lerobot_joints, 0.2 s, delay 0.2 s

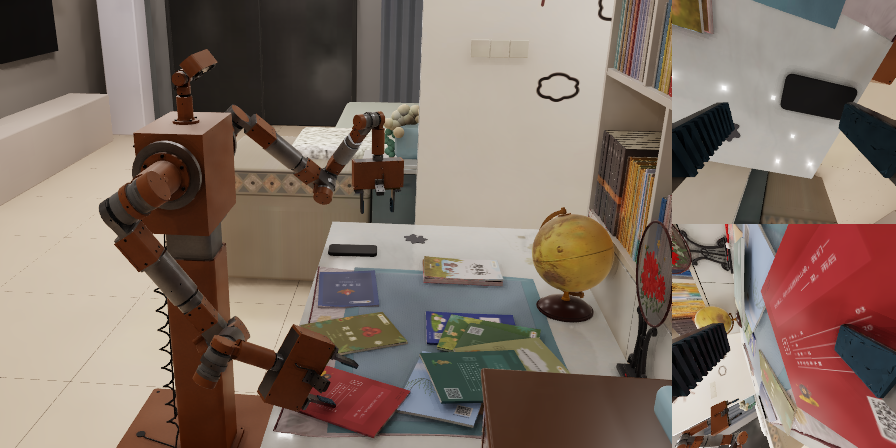R joints 123 -97 -15 -108 27 121 2, 449 -453 56, 72 46 -52, -44 -28 -85, 88. L joints -134 -68 115 -111 -51 136 29, 468 411 153, 1 0 -100, -97 -26 -1, 88. Torso joints 65. Base. Head 0 52. Camera 594 -1720 877, -11 93 -34, 99 12 0
{"right_j1.pos": 123.3, "right_j2.pos": -97.3, "right_j3.pos": -14.7, "right_j4.pos": -107.9, "right_j5.pos": 27.2, "right_j6.pos": 121.0, "right_j7.pos": 1.9, "right_grip.pos": 99, "left_j1.pos": -134.1, "left_j2.pos": -68.4, "left_j3.pos": 115.0, "left_j4.pos": -111.3, "left_j5.pos": -50.6, "left_j6.pos": 136.2, "left_j7.pos": 28.6, "left_grip.pos": 100, "t1.pos": 65.1, "forward.pos": 0.0, "left.pos": 0.0, "turn_left.pos": 0.0, "pan.pos": 0.0, "tilt.pos": 52.0}

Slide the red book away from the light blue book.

{"right_j1.pos": 124.8, "right_j2.pos": -96.5, "right_j3.pos": -15.8, "right_j4.pos": -110.0, "right_j5.pos": 26.0, "right_j6.pos": 123.6, "right_j7.pos": 3.8, "right_grip.pos": 100, "left_j1.pos": -134.1, "left_j2.pos": -68.4, "left_j3.pos": 115.0, "left_j4.pos": -111.3, "left_j5.pos": -50.6, "left_j6.pos": 136.2, "left_j7.pos": 28.6, "left_grip.pos": 100, "t1.pos": 65.1, "forward.pos": 0.0, "left.pos": 0.0, "turn_left.pos": 0.1, "pan.pos": 0.0, "tilt.pos": 51.9}
